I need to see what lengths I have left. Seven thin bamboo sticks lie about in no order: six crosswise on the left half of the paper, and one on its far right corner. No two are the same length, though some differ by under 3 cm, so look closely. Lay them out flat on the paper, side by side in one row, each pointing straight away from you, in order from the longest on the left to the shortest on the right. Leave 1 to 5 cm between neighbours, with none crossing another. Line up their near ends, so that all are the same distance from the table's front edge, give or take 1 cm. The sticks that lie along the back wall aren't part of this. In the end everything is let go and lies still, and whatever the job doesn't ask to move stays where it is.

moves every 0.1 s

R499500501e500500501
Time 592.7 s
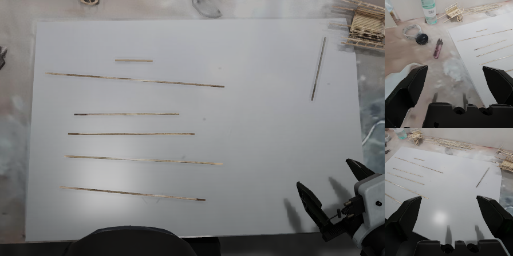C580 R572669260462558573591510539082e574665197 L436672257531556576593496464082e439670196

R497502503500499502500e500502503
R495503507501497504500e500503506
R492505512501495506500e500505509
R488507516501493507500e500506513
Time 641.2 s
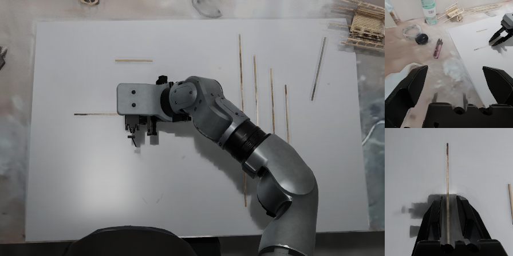C580 R499714288439579497497501600020e554660255 L436672257532556576593496464082e439670196

R502509498499500499480
R503508498499500499480
R503508496498500498493
R504508496
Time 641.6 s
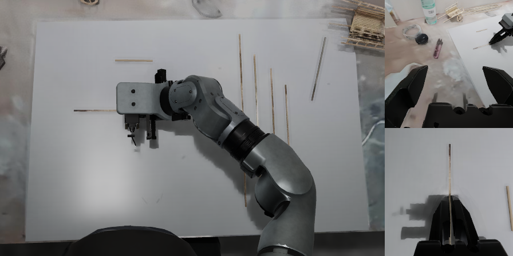C580 R499714288438578498497500600002e554660255 L436672257532556576593496464082e439670196

R504508495
R503508495
R503496495
R503484496
R501474495
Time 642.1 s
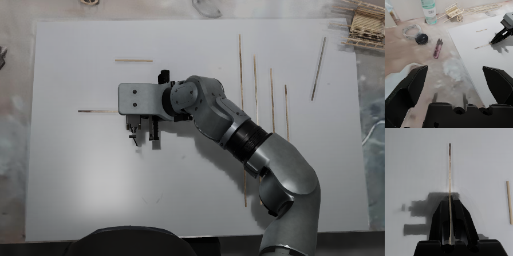C580 R501712288441581498498501600003e555658255 L436672257532556576593496464082e439670196

R497466498
R494474499500499503499
R494485499499500503499
R495493499
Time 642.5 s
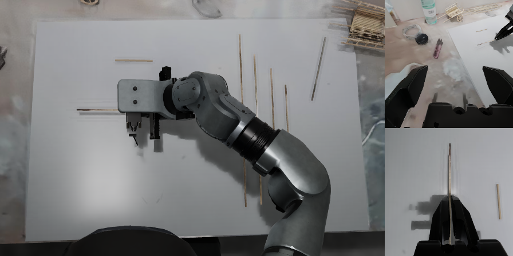C580 R501706287441581498498502600003e557656256 L436672257532556576593496464082e439670196

R496493500
R496493501
R497494501
R498495501
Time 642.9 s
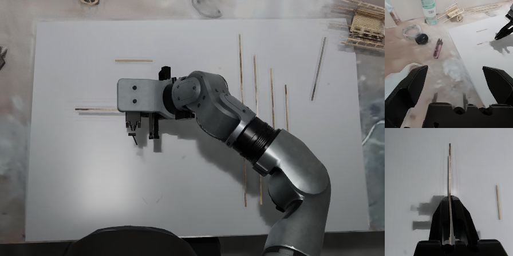C580 R500705287440580497498502600003e557655256 L436672257532556576593496464082e439670196

R498497501
R498498500
hold
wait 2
R511499498501506500499
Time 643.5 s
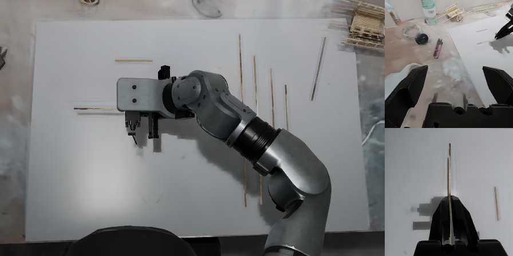C580 R500705287439580498499502600003e559655255 L436672257532556576593496464082e439670196

R523499496501512500499
R543499490500524500499
R555497487500531501499
R563494485500536501499
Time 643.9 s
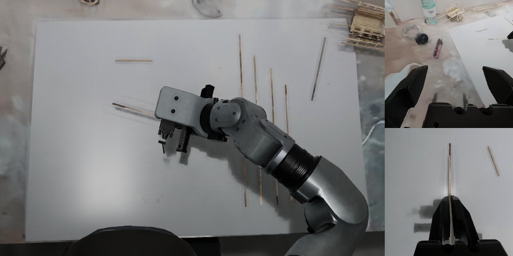C580 R518706283443581516530503595002e572655244 L436672257532556576593496464082e439670196

R562492485501537501499
R563491487501538501499
R565491488502538501499
R565490491503539501499
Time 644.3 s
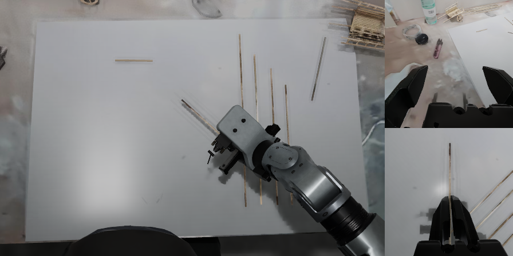C580 R543706276458582539571503571002e584649225 L436672257532556576593496464082e439670196

R565489493504539502499
R567489494504539501499
R569489496505540501499
R568494498504538500499
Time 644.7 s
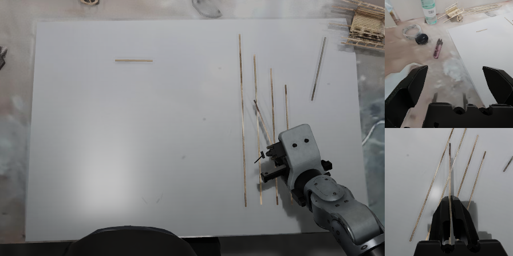C580 R566704271480581555595503530002e587641211 L436672257532556576593496464082e439670196

R566500497504536499499
R545513498503523498499
R526526496500513498499
R512529495498504498499
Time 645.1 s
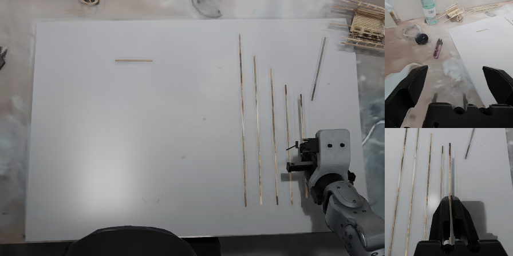C580 R579707273494577563600504504002e586644207 L436672257532556576593496464082e439670196

R510529489496502497499
R508519489496500497499
R506512491497500497499
R506507491497500497499
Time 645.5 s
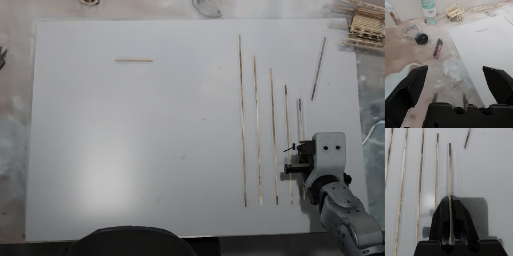C580 R580712272496578562600503503003e585648207 L436672257532556576593496464082e439670196

R506505492497500498499
R505505492497500498499
R505505492497500498499
R504504494
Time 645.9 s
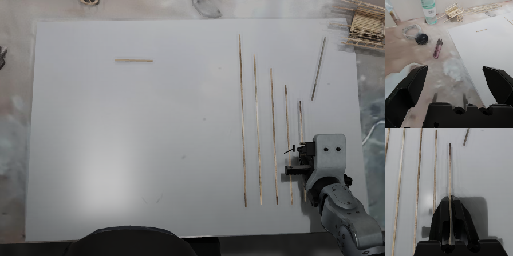C580 R580713271497579561600502503003e585648207 L436672257532556576593496464082e439670196

R503503496
R502502498
hold
hold
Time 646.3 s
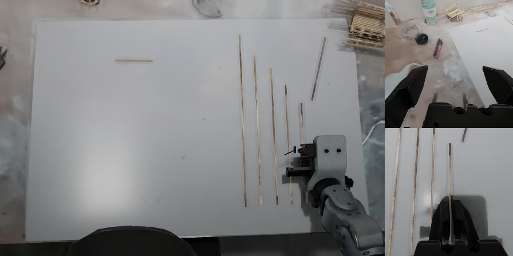C580 R581713271497580560600501503003e585648207 L436672257532556576593496464082e439670196

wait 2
R500501499
R500502498
R500502498
hold
R499501500501501500514
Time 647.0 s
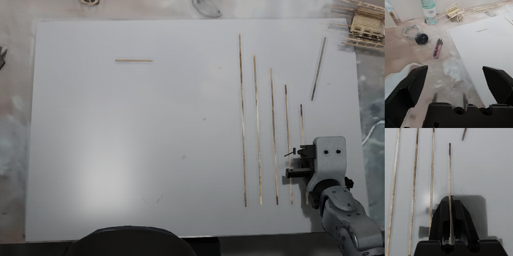C580 R581714270497580560600500504004e585648207 L436672257532556576593496464082e439670196

R499501500500501500510
R499501500500501500505
hold
hold
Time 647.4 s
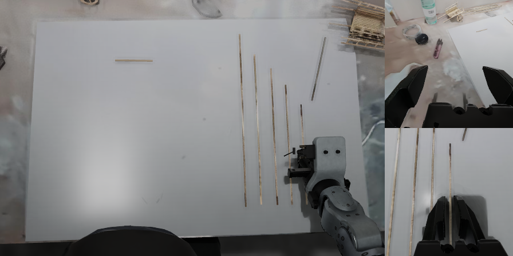C580 R581714270498580561600500503012e585648207 L436672257532556576593496464082e439670196

hold
R499497499
R499494499
R499483501
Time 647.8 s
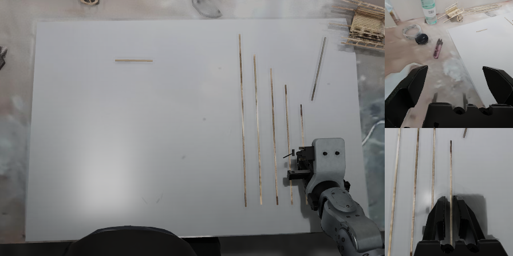C580 R581713269498581559600500504012e585647207 L436672257532556576593496464082e439670196

R500473504
R504470526502504501500
R507472547503508502500
R514484563502513501506
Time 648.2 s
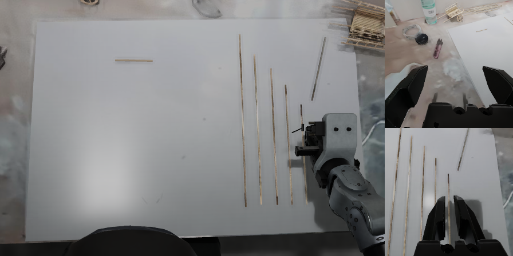C580 R581702282499577563600501500013e586645214 L436672257532556576593496464082e439670196

R519501561497515501506
R522510560495516500506
R525515553493516498500
R526512540495513497500
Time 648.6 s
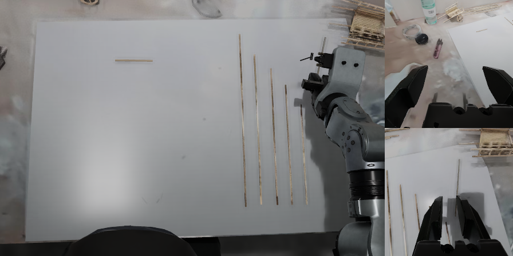C580 R584703306507578562599504483019e580652236 L436672257532556576593496464082e439670196

R523509528496510497500
R518505511497506497500
R512500505499503497500
R506497502
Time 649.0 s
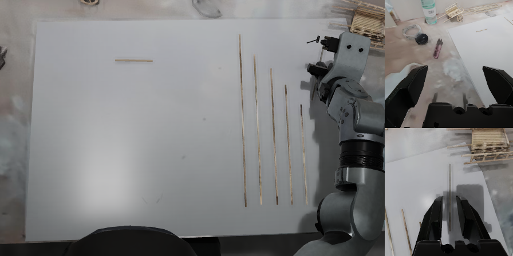C580 R589706310513581557597501476019e574652244 L436672257532556576593496464082e439670196

R503495504
R501494505
R501494505
R501495505
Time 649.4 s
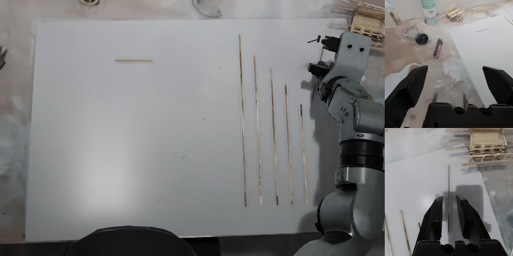C580 R589706310514581557597500476019e574652244 L436672257532556576593496464082e439670196

R501496503
R501497502
hold
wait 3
R500507500
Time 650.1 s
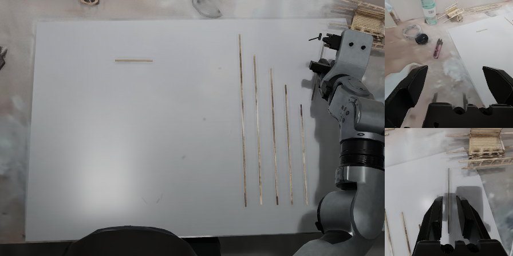C580 R589705311514580558597500476019e574652245 L436672257532556576593496464082e439670196

R500515499
R502520499
R502522499
R502520498
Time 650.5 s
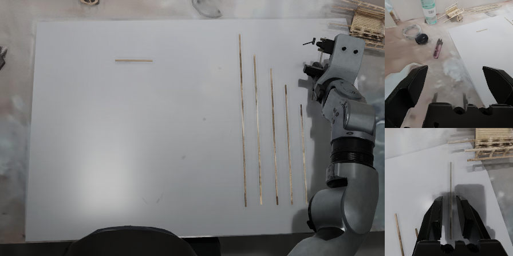C580 R589711311513580558597501476019e572654246 L436672257532556576593496464082e439670196

R503516499
R503512500
R502510499
R501509497499500499481
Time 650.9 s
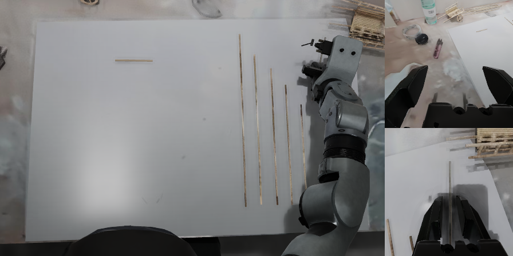C580 R590714312515579560597500476013e569656247 L436672257532556576593496464082e439670196

R500508495498500500481
R497508495498499501493
R496508495
R496508495
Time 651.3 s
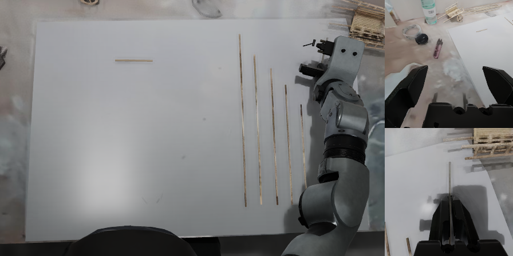C580 R591714312515578561597500476003e569656247 L436672257532556576593496464082e439670196

R496508495497499501500
R496497494497500501499
R497485495
R494475497
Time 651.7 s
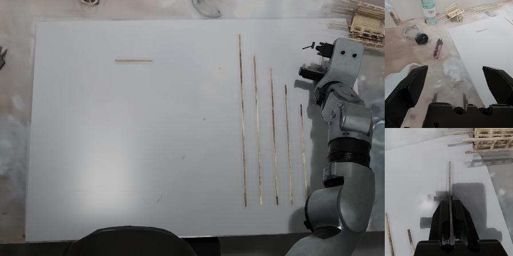C580 R590712310514581557597499477003e571655246 L436672257532556576593496464082e439670196

R496467503
R496475504
R497487504
R498493504
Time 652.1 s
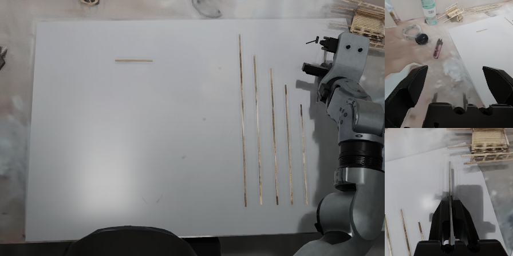C580 R589706310513581557597500477003e574652244 L436672257532556576593496464082e439670196

R502494504
R501494504
R502494504
R501495503
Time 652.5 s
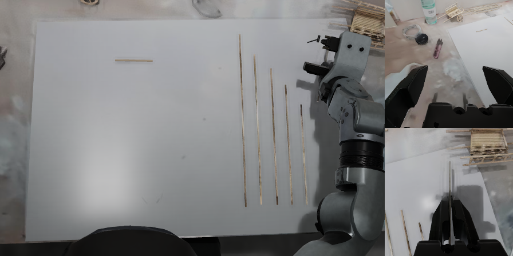C580 R589706310514581558597500477003e574652244 L436672257532556576593496464082e439670196

R501497502
R500497502
hold
hold
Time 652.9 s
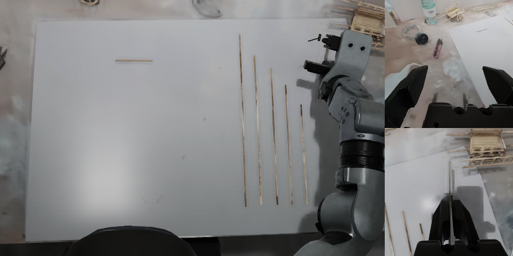C580 R589705311514580558597501476003e575652244 L436672257532556576593496464082e439670196

hold
hold
R500500491500498500499
R500499482500497500499
R496497464500493500499
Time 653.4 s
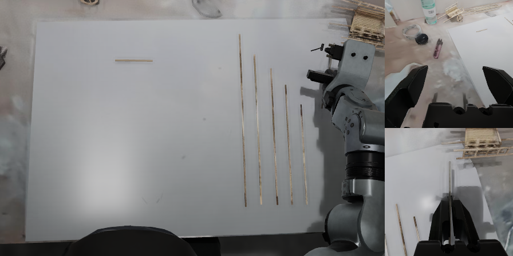C580 R591706305514581557597499478003e578652238 L436672257532556576593496464082e439670196

R491494453501490501499
R488490446503488502499
R484487447504487504499
R484486447505487504499
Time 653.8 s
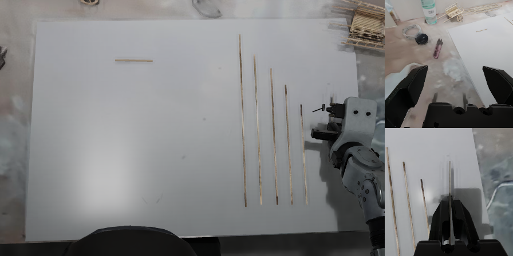C580 R592707280508583555599497489003e586645217 L436672257532556576593496464082e439670196

R485484450506486504499
R488492461507488503499
R491498475508490501499
R497508493508494499499
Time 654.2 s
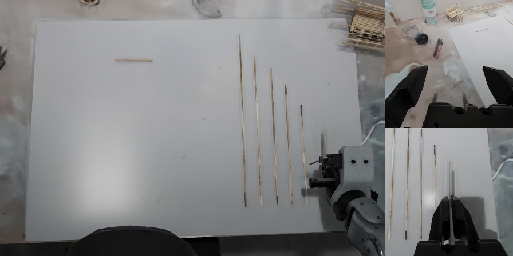C580 R588706265498580560600502501003e586638204 L436672257532556576593496464082e439670196

R501519495503497499499
R503523496
R505524490497500498499
R505516490497500498499
